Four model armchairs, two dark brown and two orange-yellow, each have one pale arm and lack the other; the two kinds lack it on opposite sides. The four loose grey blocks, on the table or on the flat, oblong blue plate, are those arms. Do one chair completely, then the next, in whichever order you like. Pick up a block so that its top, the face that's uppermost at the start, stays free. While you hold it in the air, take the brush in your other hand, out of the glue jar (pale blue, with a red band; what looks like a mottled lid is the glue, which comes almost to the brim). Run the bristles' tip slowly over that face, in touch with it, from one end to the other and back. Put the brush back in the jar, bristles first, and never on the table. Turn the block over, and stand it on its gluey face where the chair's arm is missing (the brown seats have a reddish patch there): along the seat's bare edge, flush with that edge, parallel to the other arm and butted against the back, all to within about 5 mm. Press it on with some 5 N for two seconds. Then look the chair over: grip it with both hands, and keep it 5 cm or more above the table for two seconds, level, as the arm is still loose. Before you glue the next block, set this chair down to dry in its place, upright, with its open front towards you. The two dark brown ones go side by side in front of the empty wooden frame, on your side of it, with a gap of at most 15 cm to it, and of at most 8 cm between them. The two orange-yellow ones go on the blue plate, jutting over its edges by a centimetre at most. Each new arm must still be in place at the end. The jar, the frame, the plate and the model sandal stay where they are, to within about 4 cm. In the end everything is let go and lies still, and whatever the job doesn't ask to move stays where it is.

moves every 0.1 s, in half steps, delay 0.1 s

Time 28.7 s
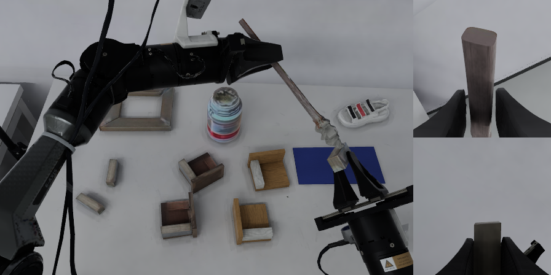C556 R555612319474479594428569495016 L530591347596512524522414454019

R494494496 L525534518502506506490
R494494496 L523532517502506506490
R496492496 L521530513502506506490
R496492496 L507518522502504506490
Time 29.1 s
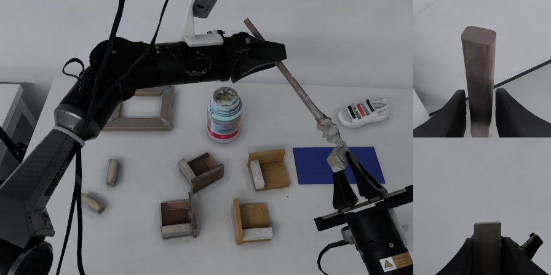C556 R555612319474480594428569495016 L532593350596512524522414454019

R496492496 L494508528502502506490
R496494496 L484496535
R496494496 L474486540500500502490
R496496496 L480494529
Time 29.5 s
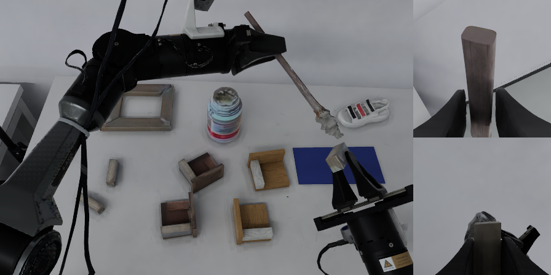C556 R554612319473479594428569495016 L531591354596512523523415453019

R498496496 L489504517
R498496496 L497512512
R498496498 L500512508
R498496498 L500512508
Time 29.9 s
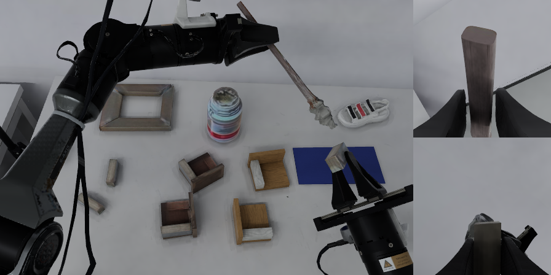C556 R554612319473479594428569495016 L529590355596512524522414453019

R498496496 L500512508
R498496496 L500512508
R498496498 L500512506
R500496498 L500512506
R500496498 L500512508
R500496498 L500512508
R500496498 L500512506
R500496498 L500512506
R500496498 L500512506
L500512506
L500512508
L500512506
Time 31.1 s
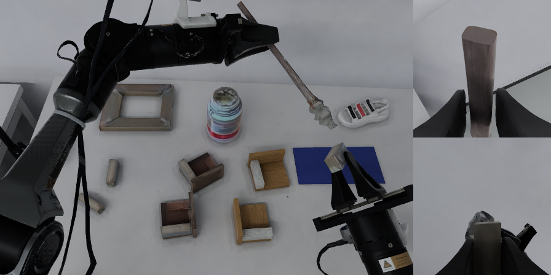C556 R554612319472479594428570494016 L529591356596512524523415453019

L500508504
L498504502
L498504502
L498504502
L498502502
L498502504
L498502504
L498502504
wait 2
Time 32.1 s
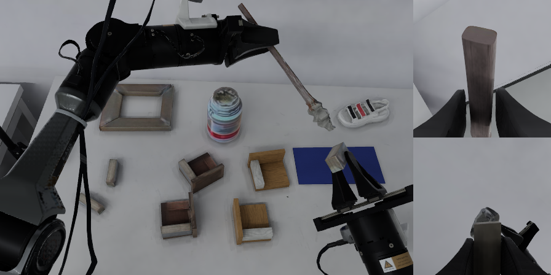C556 R554611319472479594428569494016 L529591356596513523523415453019

R502504496 L501510510506498508490
R502506492500500498490 L501518518513496515490
R492514495497500484490 L498534536526492530490
R484524499494502470490 L497548552537488544490
R471542514491502444490 L487556575552482557490
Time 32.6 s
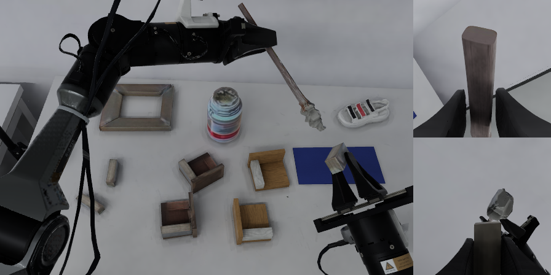C556 R553611318471479593430571494016 L529595359594521526532422447019

R462550526490502429490 L478558592560476566490
R450556537491498414490 L464548604566474570490
R449564543492496404490 L455534611570472570490
R451566543494490402490 L448514605568472562490
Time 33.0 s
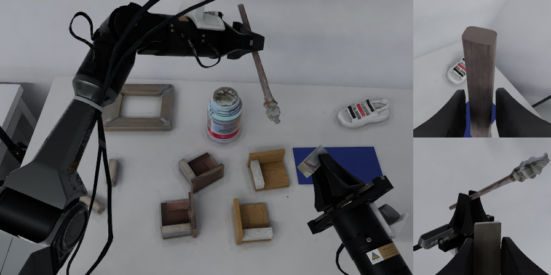C556 R544619323464498593468594489016 L524607374577547544562462431019

R452566541494486402490 L448498595564474556490
R456566537496480404490 L459482575551480541490
R460566533498476406490 L467472556542484529490
R468568528498470410490 L478466535531488514490
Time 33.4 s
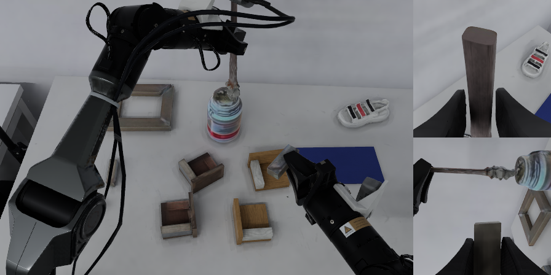C556 R536630329458522588521597486016 L517612385560554559572495431019

R469566524498464410490 L487466521524492507490
R473562520501458414490 L491462517520494503490
R475560516501454416490 L493462516520494501490
R479560511501450422490 L493462514520494501490
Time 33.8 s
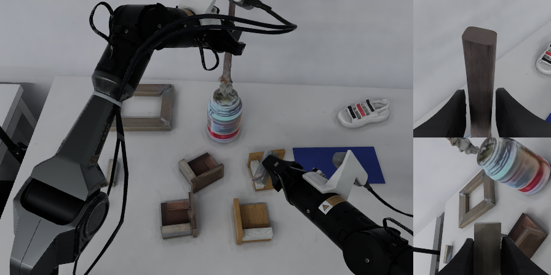C556 R531641332455544578567574497016 L517612386558554561573499431019

R483558509501446424490 L491462515518492501490
R486556505502440430490 L491462515518492501490
R490554501502434434490 L491462515518494499490
R490550495500428442490 L493462514518494499490
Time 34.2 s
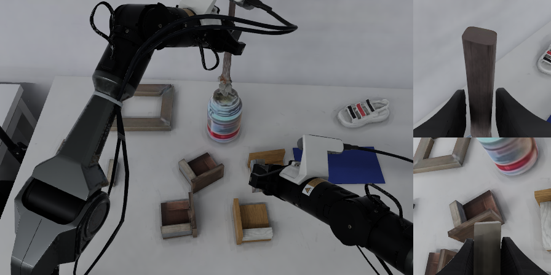C556 R529651334454561565588543521016 L517612386558554561573500431019

R489546489499424446490 L493462514518494499490
R493542482497422452490 L493462514518492499490
R495540476495420456490 L493462512518492499490
R498538472496414462490 L493462512518494499490
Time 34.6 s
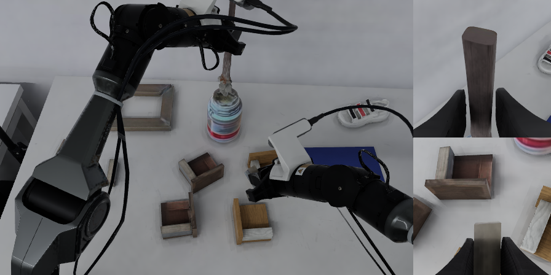C556 R529661334454577543577511563016 L517612386558555561573500431019

R502534466494410468490 L491462515518494499490
R504528462495408476490 L491462515518494499490
R505522458493406482490 L491462515518492499490
R505516456491412491490 L491462515518492499490
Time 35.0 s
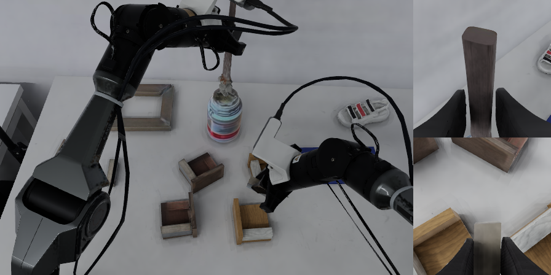C556 R532668334455587521537497593016 L517612386558555561573500431019

R505510454488418495490 L491462515518492499490
R501500454486438501490 L491462515518494499490
R497494454486456505490 L491462515518494499490
R491486456485476509490 L491462515518492499490
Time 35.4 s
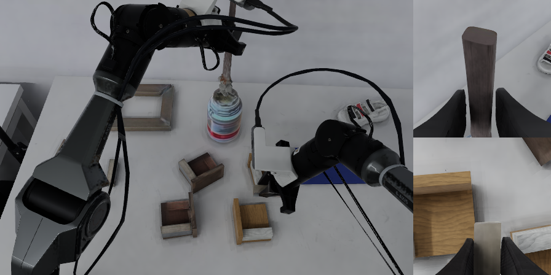C556 R536672334458590505501494600016 L517612386558555561573500431019

R485482459485488511490 L491462515518492499490
R483478459485494513490 L491462515518492499490
R483478459485496513490 L491462515518494499490
R483478459485498513490 L491462515518494499490
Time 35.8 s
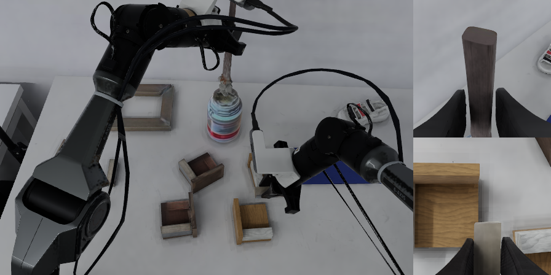C556 R536673334458591504496494600016 L517612386558555561573500431019

R483478459483498513490 L491462515518492499490
R483478459483498513490 L491462515518492499490
R483478459483498513490 L491462515518492499490
R481478459483498513490 L491462515518494499490
R481478457483498513490 L491462515518494499490
R481478457483498513490 L491462515518492499490
R481478459483498513490 L491462515518492499490
R481478459483498513490 L491462515518492499490
R481478457483498513490 L491462515518494499490
R481476459483498513490 L491462515518494499490
R481476459483498513490 L491462515518492499490
R481476459483498513490 L491462515518492499490
R481478459485500513490 L491462515518492499490
R481478457483500513490 L491462515518494499490
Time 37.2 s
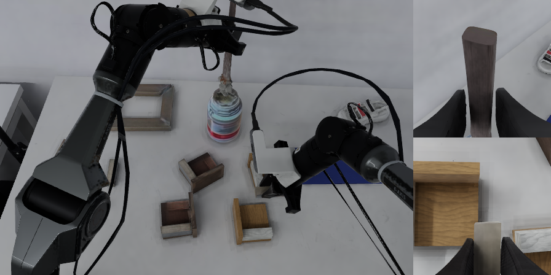C556 R536672333458591503496495600016 L517612386558555561573500431019

R484480461485500511490 L491462515518494499490
R484480463485500511490 L491462515518492499490
R484480463487500511490 L491462515518492499490
R484480465487500511490 L491462515518494499490
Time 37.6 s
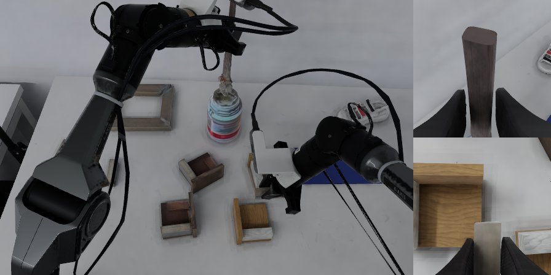C556 R536672333457590502496495600016 L517612386558555561573500431019

R484480465487500511490 L491462515518494499490
R484480465487500511490 L491462515518492499490
R482484463487500511490 L491464515520492497490
R478490461485500513490 L493466514522492497490
R476498463485500511490 L493486516526492496490
R474506462485500509490 L493496516528492496490
R472514464487498509490 L493516514528492496490
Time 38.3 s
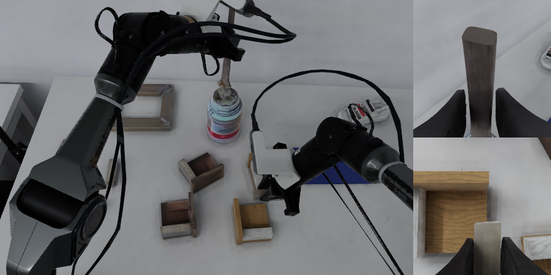C556 R535672331455589501496498600016 L517618387557554562573500432019

R472520466486500507490 L491532515524492499490
R472524472488500505490 L485538515520492497490
R477524477488500505490 L481538519516494493490
R481520481490500505490 L475538522509494489490
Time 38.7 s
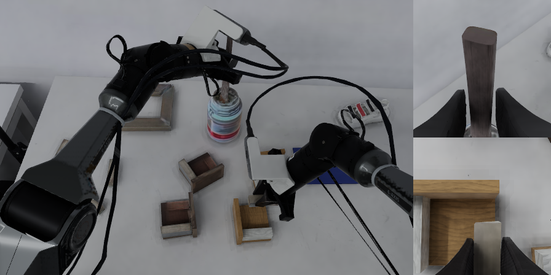C556 R533676330456590499496499600016 L517632386558553561573499432019

R485516483492500502490 L473542522503494488490
R485508483492500504490 L469544522501494486490
R487502479492500504490 L473550520497496488490
R489500477490500505490 L479542515500498492490
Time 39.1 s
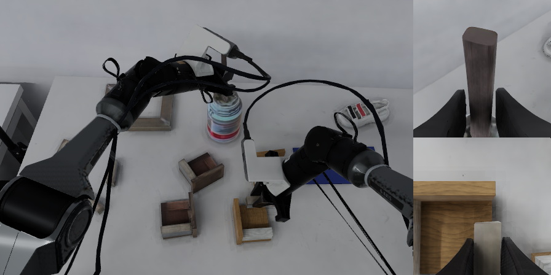C556 R532678331456590500497499600016 L515640387563550560572491432019

R489498477490500505490 L483530509500498494490
R489498477490498505490 L488512505
R488498475490498505490 L490498503
R489498477490498505490 L492494502504498504540
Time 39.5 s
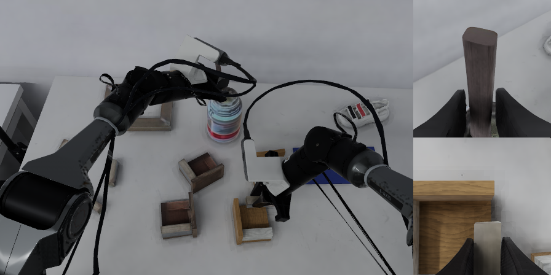C556 R532678331456590500497499600016 L513646388565548559572485432019

R489496477490500505490 L492494500504500506540
R489496477490500505490 L494494500504500506534
R489496477490498505490 L494494500504500506514
R489496477492498504490 L494494500504500506500
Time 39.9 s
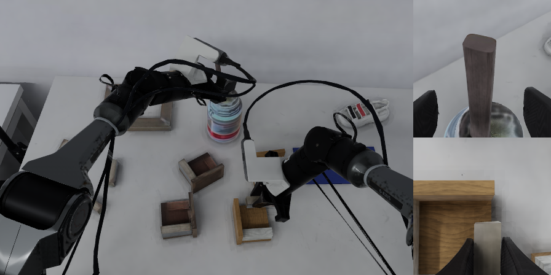C556 R532679331456590500497499600016 L513646388565548559572485433060

R489496477492498504490 L494494500504500506500
R489496477490500505490 L494492500504500506500
R489496477490500505490 L494492500504500506500
R489496477490498505490 L494492500504500504500
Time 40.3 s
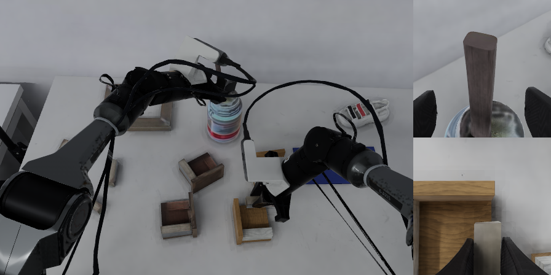C556 R532679331456590500497499600016 L513646388565549559572485433060

R489496477492498504490 L496490502
R489496477492498504490 L492484495
R489496477490500505490 L485478489
R491496477490500505490 L470474476
R491494477490500505490 L460468462
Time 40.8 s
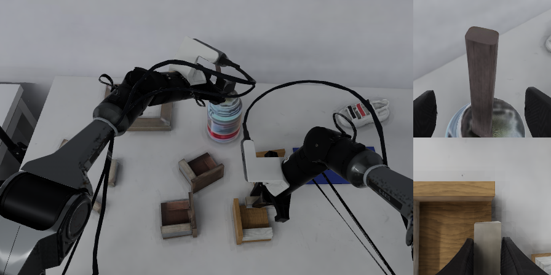C556 R532679331456590500497499600016 L512646388564549559573485433060

R491496477490498505490 L455470457504502502500
R491496477490498505490 L459476454
R489496477490498505490 L470486464502502500500
R491496477490500505490 L480494473
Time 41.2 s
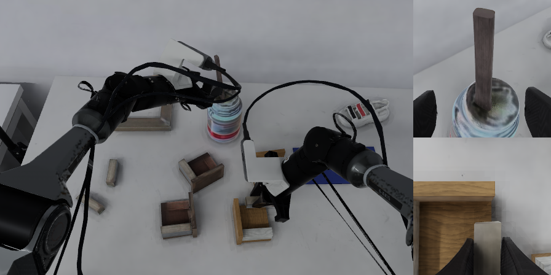C556 R532679331456590500497499600016 L505643382564549559573486433060

R491494477490500505490 L491496485
R491494477490500505490 L495496488
R491494477490500505490 L497496490
R491494477492498504490 L497496490
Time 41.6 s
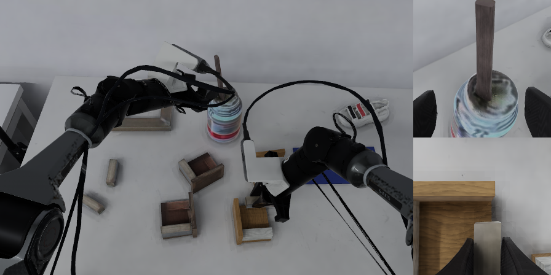C556 R532679331456590500497499600016 L504643380564548560573485434060

R491494477492498504490 L500496492
R489494477490498505490 L500496492
R491496477490500505490 L500496492
R491494477490500505490 L500494492
R491494477490500505490 L500496492
R491494477490498505490 L500494492
R489494477492498504490 L500496492
R491494477492498504490 L500496492
R491494477490500505490 L500496492
R491496477490500505490 L500496492
R491494477490500505490 L500496492
R491494477492498504490 L500496494
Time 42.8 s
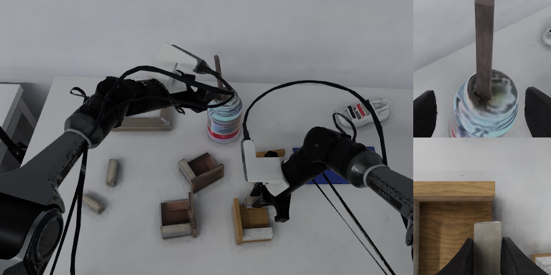C556 R532679331456590500497499600016 L504642380564548560573486433060

R491494477492498504490 L498496496
R491496477490500505490
R491494477490500505490
R491494477490500505490
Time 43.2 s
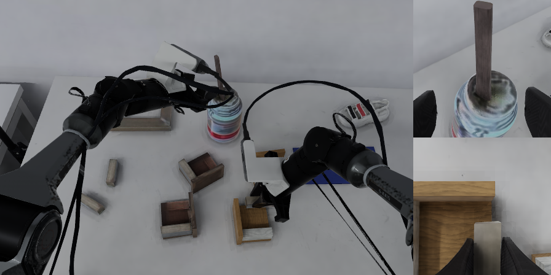C556 R532679331456590500497499600016 L503642380564548560573486433060

R491494477490498505490
R489494477492498504490
R491494477492498504490
R491494477490500505490
R491496477490500505490
R485496477490500507490
R481498477490500507490
R474502476490500507490
R468506474490500507490
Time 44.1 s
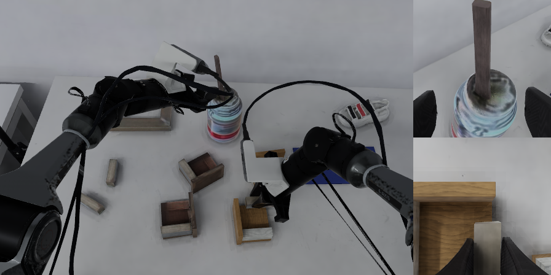C556 R532679331456590499496499600016 L503642380564548560573486433060

R468508474490500507490
R470510474488500507490
R476508475488502507490
R480504475488502505490
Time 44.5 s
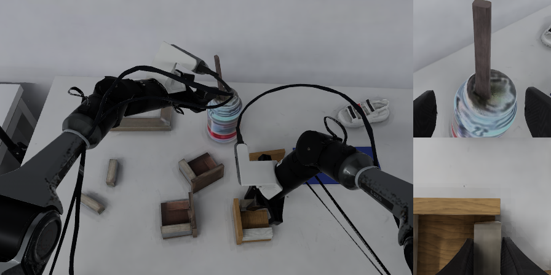C556 R529681330456590499496499600016 L503642380564548560573486433060

R486504475490500505490
R490508473490500503490
R492512472488498503490
R494516470488498501490
R494514470488498501490
R494514470488498501490
R494514470488498501490
R494514470488498501490
R494514470488498501490
R494514470488500501490
R494514470488500501490
R496514472488500501490
R496514474488500501490
R496514474488500501490
R496514474488500501490
R496514474488500501490
R496512474488500501490
R496514474488500501490
R496514474488500501490
R496514474488500501490
R496512474488500501490
R496512474488500501490
R496514474488500501490
R496514474488500501490
R496512474488500501490
R496512474488500501490
R496514474488500501490
R496514474488498501490
R496514474488498501490
R496512474488500501490
R496512474488500501490
R496512474488500501490
R496512474488500501490
R496512474488500501490
R496512474490498501490
R496512474490498501490
R496512474490500501490
R496512474488500501490
R493502482492502504490
R487490491497504508490
R489492491496504506521 L492506502504496506524
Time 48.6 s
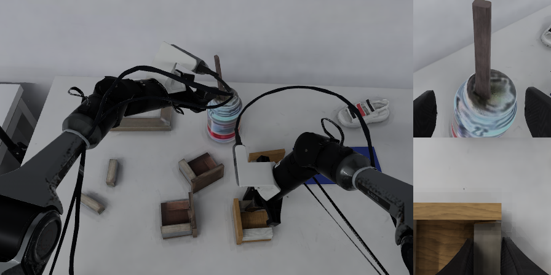C556 R528682330456590499496499600016 L503642380564548560573486433060

R489494489496502506521 L482512507509494513524
R491494489496500504516 L457516517520488533513
R490490493 L434516530531480550500
R492474498500502506500 L416496537546476565500
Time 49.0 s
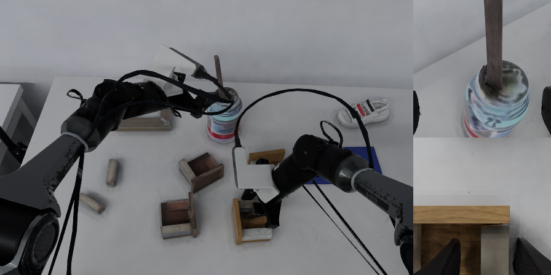C556 R528683329455589498497501600035 L497644381555552566577501436084

R494462504500502508500 L410476542559476573500
R498448500500502508500 L420442539571480572500
R504436498500502508500 L430414536580484569500
R513434477499500510500 L457386523588494565500
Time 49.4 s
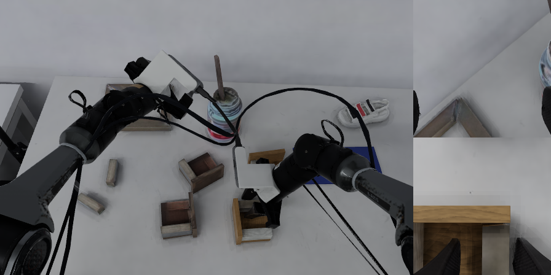C556 R528680329454589497497501600035 L485640385530545584572547449084

R523442454497500512500 L481364509594502560500
R530460434497500512505 L517350489597514552500
R531476422497500512505 L542342471599522544500
R524486434499500512500 L567344446598530536500
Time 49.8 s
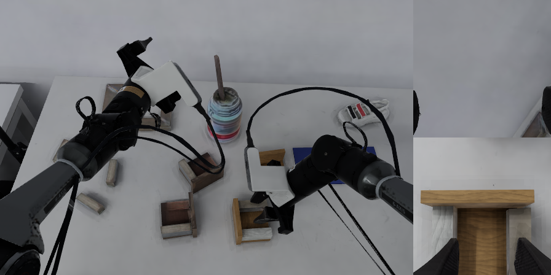C556 R533675320452587496496502600040 L484623385526516595549583473084

R517490453501500510500 L584348425596538532500
R507488476500500508500 L598362400592546526500
R499488488500502506500 L607376383585552521500
R496488496498502506500 L603398379575552515500
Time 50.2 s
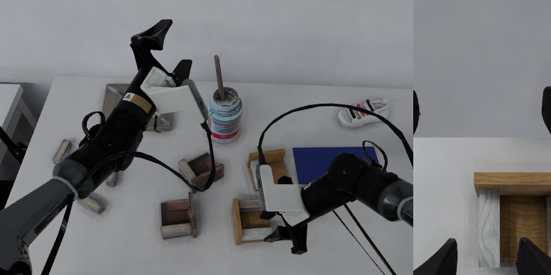C556 R536675314450587497496501600040 L495605373546484587528596503084

R496488496498502506500 L595418380563552510500
R496488496498502506500 L572442401548542505500
R496488496498502506500 L555458420534534500500
R496488496498502506500 L537472448524524497500
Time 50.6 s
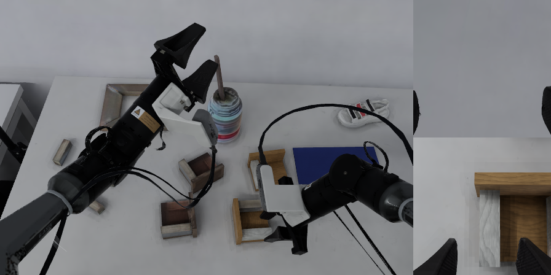C556 R536675314450586497496501600040 L506597360564470571522595520084

R496488496498502506500 L524478466516518493500
R496488496 L517482479511514491500
R496490496 L515484483509512491500
R496490496 L513484483509512489500
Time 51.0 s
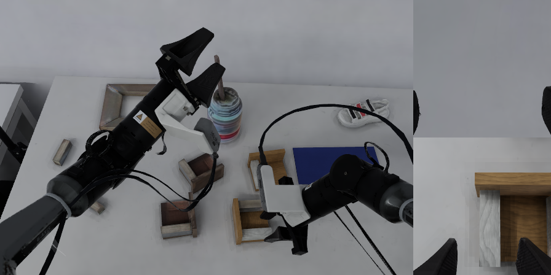C556 R536675314449586497496501600040 L508596358567469568522595522084

R496490498 L513484483509512489500
R496488498 L513484483507512490500
R496488498 L513486485507510492500
R496488496 L513488485507510492500
